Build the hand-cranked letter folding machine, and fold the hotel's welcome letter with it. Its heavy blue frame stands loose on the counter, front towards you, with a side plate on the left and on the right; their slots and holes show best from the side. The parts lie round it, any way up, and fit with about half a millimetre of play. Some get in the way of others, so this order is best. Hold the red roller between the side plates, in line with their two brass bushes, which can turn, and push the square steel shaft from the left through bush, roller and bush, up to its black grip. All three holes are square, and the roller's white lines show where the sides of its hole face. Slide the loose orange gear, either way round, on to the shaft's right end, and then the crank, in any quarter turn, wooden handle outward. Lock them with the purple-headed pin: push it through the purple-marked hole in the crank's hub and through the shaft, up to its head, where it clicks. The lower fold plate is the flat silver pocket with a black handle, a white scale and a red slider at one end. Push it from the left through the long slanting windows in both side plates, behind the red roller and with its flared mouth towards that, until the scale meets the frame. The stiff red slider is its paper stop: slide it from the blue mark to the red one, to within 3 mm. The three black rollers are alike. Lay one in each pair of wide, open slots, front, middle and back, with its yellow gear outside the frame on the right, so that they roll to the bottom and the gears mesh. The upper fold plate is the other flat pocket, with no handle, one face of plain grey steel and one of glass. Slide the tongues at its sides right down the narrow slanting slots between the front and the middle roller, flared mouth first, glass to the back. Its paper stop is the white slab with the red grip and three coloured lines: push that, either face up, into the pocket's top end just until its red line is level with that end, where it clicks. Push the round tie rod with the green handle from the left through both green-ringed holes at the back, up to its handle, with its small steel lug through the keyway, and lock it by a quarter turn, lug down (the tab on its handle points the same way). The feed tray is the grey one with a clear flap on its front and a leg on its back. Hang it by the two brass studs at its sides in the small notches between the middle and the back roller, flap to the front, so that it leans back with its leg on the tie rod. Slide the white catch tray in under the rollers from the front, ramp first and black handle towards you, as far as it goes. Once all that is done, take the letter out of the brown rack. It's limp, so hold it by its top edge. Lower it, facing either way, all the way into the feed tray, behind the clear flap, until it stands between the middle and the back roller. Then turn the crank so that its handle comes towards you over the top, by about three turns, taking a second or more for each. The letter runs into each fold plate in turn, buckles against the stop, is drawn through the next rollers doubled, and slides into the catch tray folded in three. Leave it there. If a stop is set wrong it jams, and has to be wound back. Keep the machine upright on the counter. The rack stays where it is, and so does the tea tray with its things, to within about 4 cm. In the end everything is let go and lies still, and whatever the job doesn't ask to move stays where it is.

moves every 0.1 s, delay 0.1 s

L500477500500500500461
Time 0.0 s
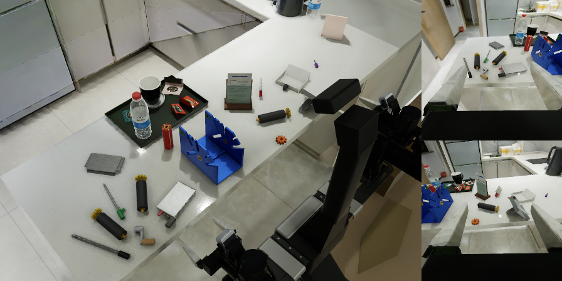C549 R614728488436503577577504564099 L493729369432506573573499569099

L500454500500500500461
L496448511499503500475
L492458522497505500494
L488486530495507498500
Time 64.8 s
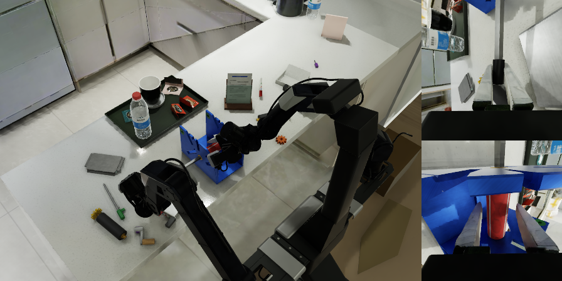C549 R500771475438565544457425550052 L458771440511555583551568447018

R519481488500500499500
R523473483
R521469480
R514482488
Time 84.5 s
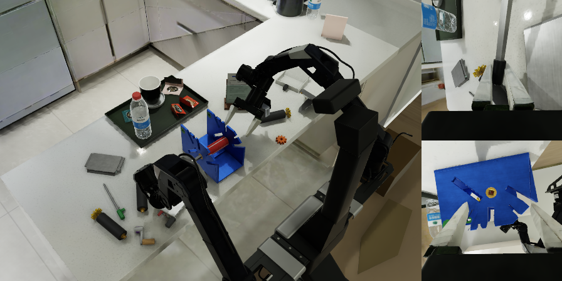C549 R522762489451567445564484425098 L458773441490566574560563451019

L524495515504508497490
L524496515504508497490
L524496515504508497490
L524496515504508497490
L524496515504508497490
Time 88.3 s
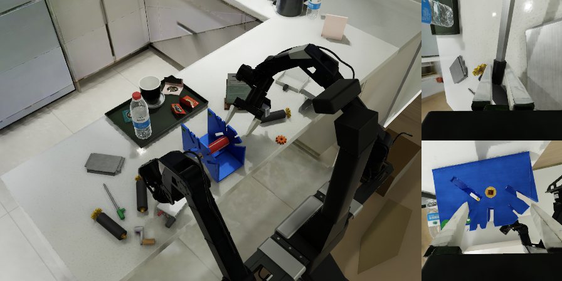C549 R522762489451567445564484425098 L458773442484570569562562451019

L521495516505507497490
L521495516504507497490
L521494516504507497490
L521494516504507497490
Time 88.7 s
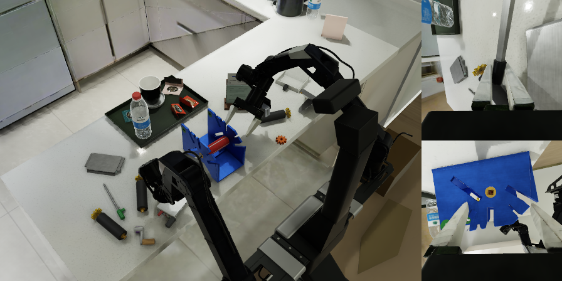C549 R522762489451567445564484425098 L458773442484570569562562451019

L521495516505507497490
L521494516505507497490
L521494516504507497490
L521494516504507497490
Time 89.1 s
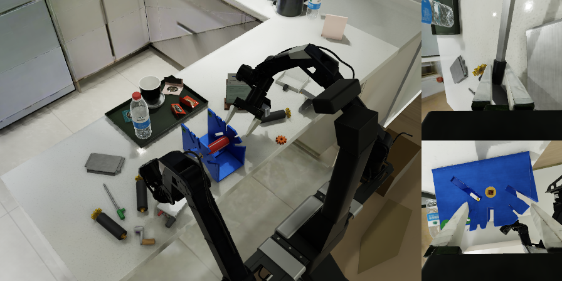C549 R522762489451567445564484425098 L458773442484570569562562451019

L521494516504507497490
L521494516505507497490
L500500500500500500490
hold
L502499502
L502499502
L502499502
L501499500
L500497498499500500490
L499497497498500500490
L498497496498500501490
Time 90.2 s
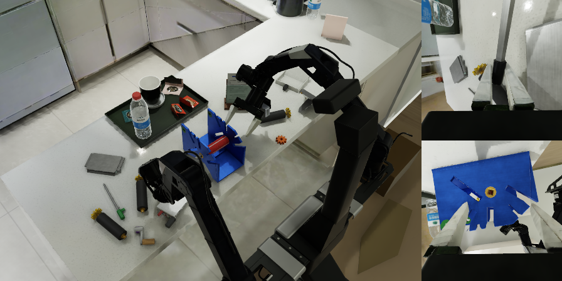C549 R522762489451567445564484425098 L458772442484571568562561451019

L499498497
L499500498
L498501498
L499501498
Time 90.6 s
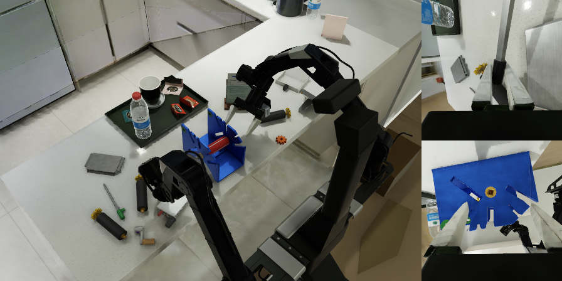C549 R522762489451567445564484425098 L458772441484571568561562450019

L499501498
L498502498
L499501498
L499501498
L499501498
L499502499
L499502499
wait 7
L504500503
L508500506
L510500508
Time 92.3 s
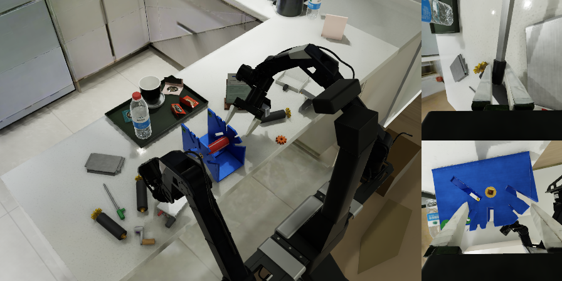C549 R522762489451567445564484425098 L458772441482572567562561450019

L512499510
L514498512502503499490
L516497513503504498490
L517496514503504498490
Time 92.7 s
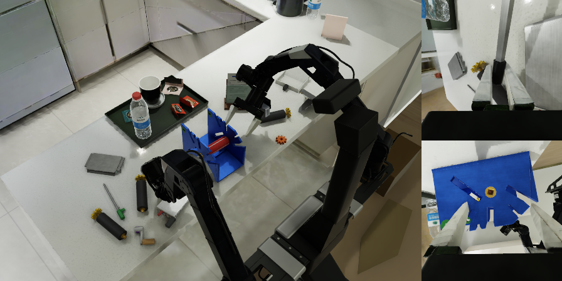C549 R522762489451567445564484425098 L458774441480573565562561451019

L518495515504505498490
L521495517504505498490
L522495518504506498490
L522494518505507497490
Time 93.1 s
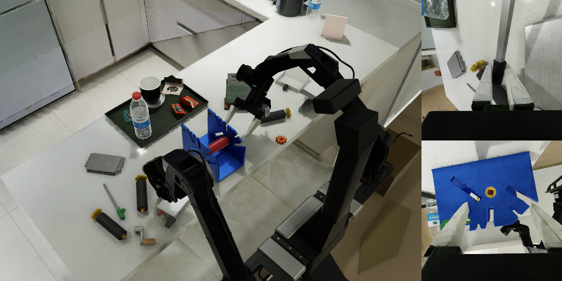C549 R522762489451567445564484425098 L458774441477574563563561452019

L522494517505507496490
L522494517505507496490
L522494517505508496490
L522494517505508497490
L522494517505508497490
L522494517505508496490
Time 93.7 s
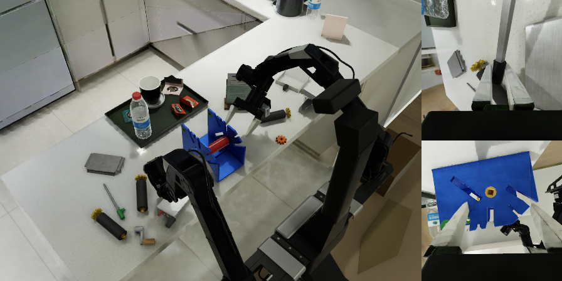C549 R522762489451567445564484425098 L458774441477574564563561452019

L522494517505508496490
L522494517505508496490
L522494517505508496490
L522494517505508496490
L522494517504508496490
L522494517504508496490
L500500500500500500490
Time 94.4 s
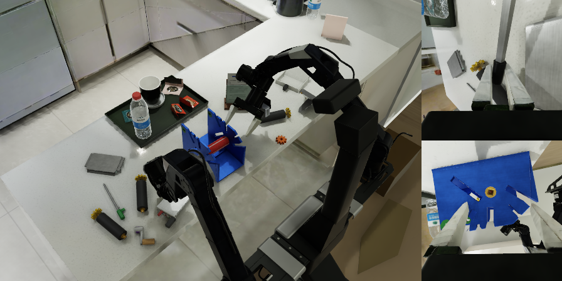C549 R522762489451567445564484425098 L458774441477574563563561452019

hold
L502499502
L504499503
L505498504499502499490
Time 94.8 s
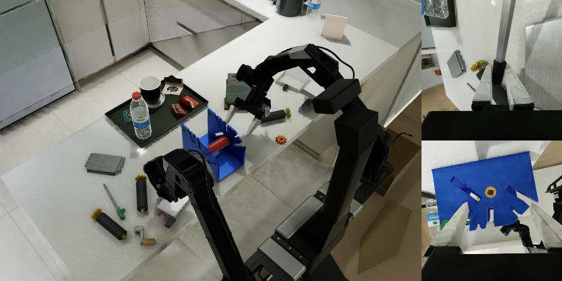C549 R522762489451567445564484425098 L458774441477574564563561452019

L506496505497502499490
L506494505497502500490
L507493506498502502490
L508492508499502502490
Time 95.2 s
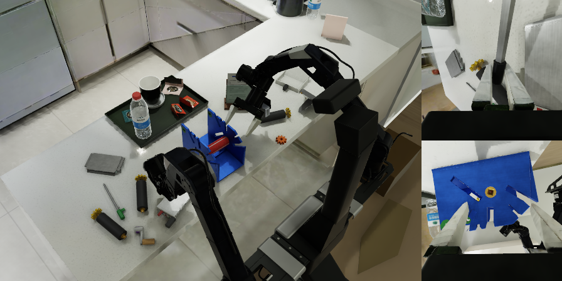C549 R522762489451567445564484425098 L458773441476577560563559449019

L509491509499502502490
L511491510500503502490
L512491512501503501490
L512496512503503499490
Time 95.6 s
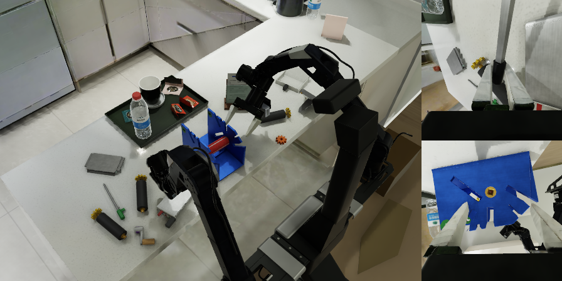C549 R522762489451567445564484425098 L458772441472578556561559448019

L511500512505504496490
L511500511506504496490
L511497511505504497490
L511495511504504497490
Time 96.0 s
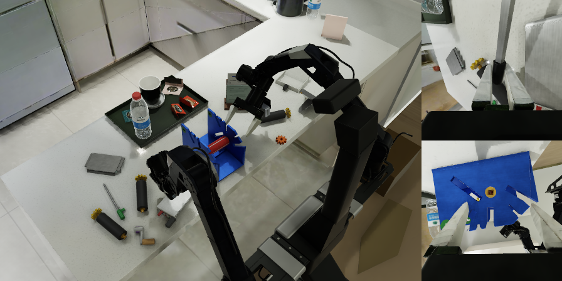C549 R522762489451567445564484425098 L458773441473578557562559449019

L511495511504504497490
L511495511503504497490
L511495511504504498490
L511495510504504498490
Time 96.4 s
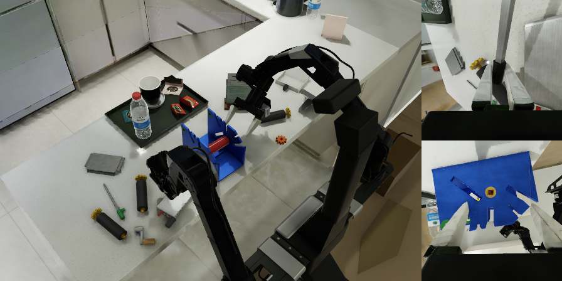C549 R522762489451567445564484425098 L458774441473578557562559449019

L511495510504504498490
L511495510503504498490
L511495510503504498490
L510495510503504498490
L511495510503504498490
L511495510503504498490
L510495510503504498490
L509493509500503501490
L508490508496502504490
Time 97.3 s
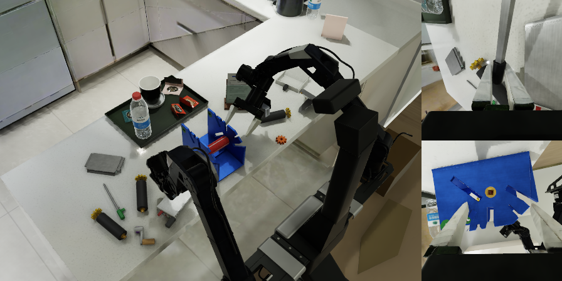C549 R522762489451567445564484425098 L458774441473578556562559449019

L509489508496503504490
L509489509499504503490
L509492509501504501490
L510494509501503500490
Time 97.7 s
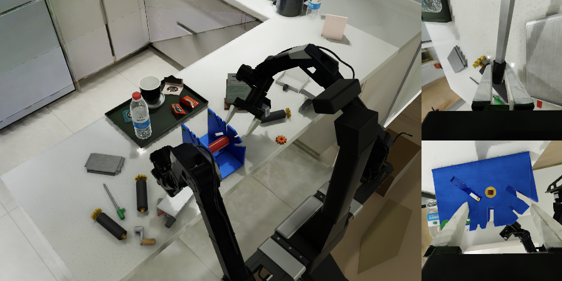C549 R522762489451567445564484425098 L459771441469580552560559446019

L510495508501503500490
L509496508502503500490
L509496508502503499490
L509497508502503499490
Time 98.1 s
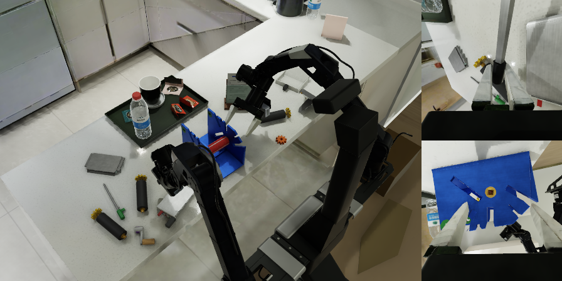C549 R522762489451567445564484425098 L459771441468580551559559445019

L509497508502503499490
L508497507502503499490
L508497507502503499490
L508497507502503499490
L508497507502503499490
L508497508502503499490
L508497507502503499490
L508497507502503499490
L508497507502503499490
L510498507501502499490
L512500507500500499490
L513499507501499499490
L514499507
L512498510503504498490
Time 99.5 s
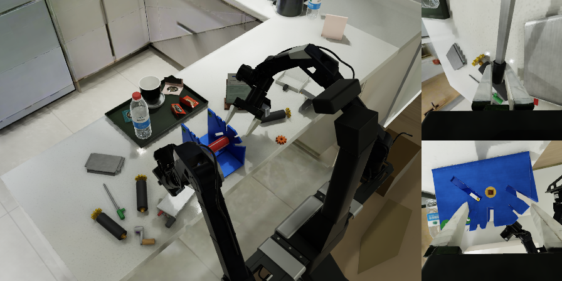C549 R522762489451567445564484425098 L459771441465580548561559447019

L510498513502506498490
L509498515502508498490
L509498517503509498490
L510498516503508498490
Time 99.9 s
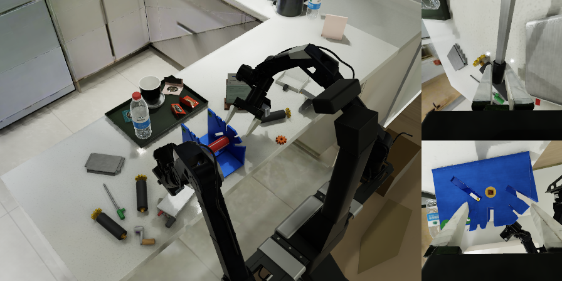C549 R522762489451567445564484425098 L459771442466580549559559445019

L511499515503508497490
L513498511503504497490
L515498507503501498490
L515498507503502498490
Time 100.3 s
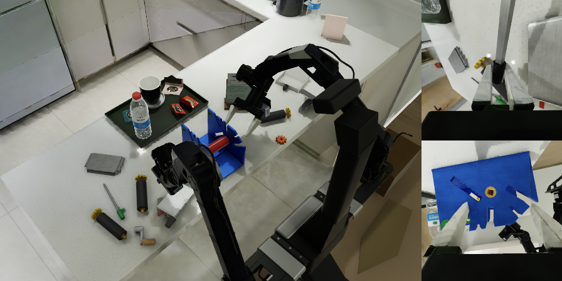C549 R522762489451567445564484425098 L459772442467581549559558444019

L514497509503503498490
L513497510503504498490
L513497510503504498490
L513497510503504498490
L513497510503504498490
L513497510503504498490
L513497510503504498490
L513497510503504498490
L513497510503504498490
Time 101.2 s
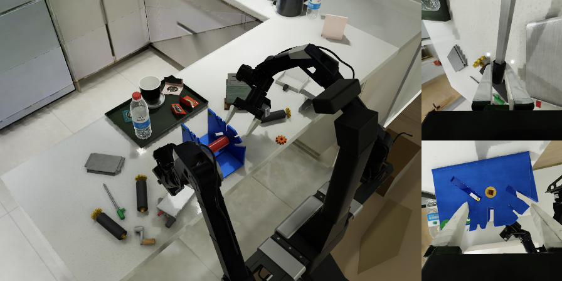C549 R522762489451567445564484425098 L459772442466580549560559445019

L513497510503504498490
L513497510502504498490
L513497510502504498490
L513495510500503500490
L513494510497502502490
L513493511498502502490
L512493511500503502490
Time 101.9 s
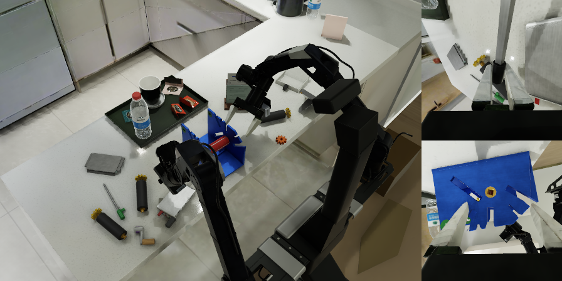C549 R522762489451567445564484425098 L460771442463581545559558444019

L511495510500503501490
L508495507
L505496505
L501498502
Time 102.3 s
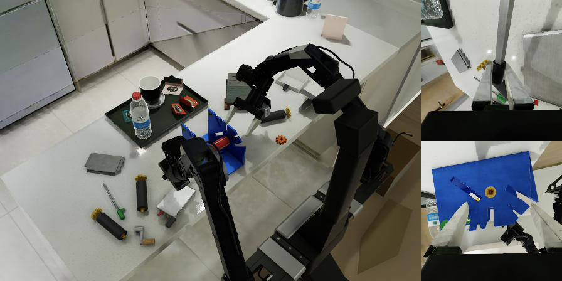C549 R522762489451567445564484425098 L464769446464581546557559442019

L498499499
L498499499
L498499499
L498499499
L498499499
L498499499
L498499499
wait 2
L501502502502501499490
L504504504505503497490
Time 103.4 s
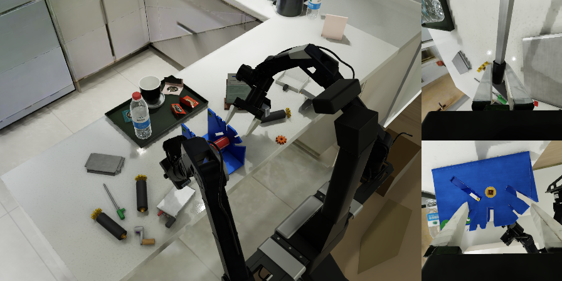C549 R522762489451567445564484425098 L464769446464581546556559442019

L503506504505502496490
L503506503504501497490
L506504505
L508503507
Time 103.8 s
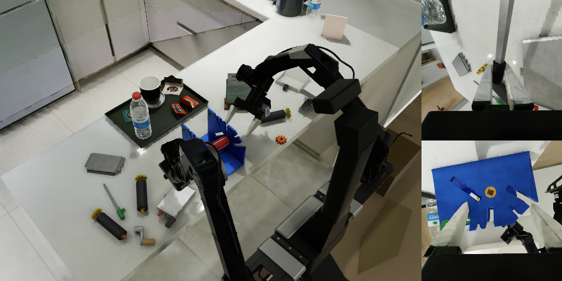C549 R522762489451567445564484425098 L464770446466580550557560444019

L508502508
L510501509500501500490
L512500511
L511500510
